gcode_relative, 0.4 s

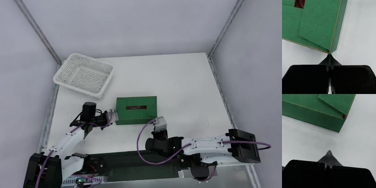R 154 -89 63, 80 17 -57, 21 -98 0, 0. L 234 153 62, 27 -75 -60, -96 -20 -18, 0. Camera -85 13 959, 48 -3 -88, -6 -100 0

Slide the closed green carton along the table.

T1 G91 G1 X23.5 Y9.8 Z1.2 A0.1 B-0.1 C-0.1 S0.0
T2 G91 G1 X-3.3 Y23.7 Z36.5 A1.4 B2.7 C1.5 S0.0
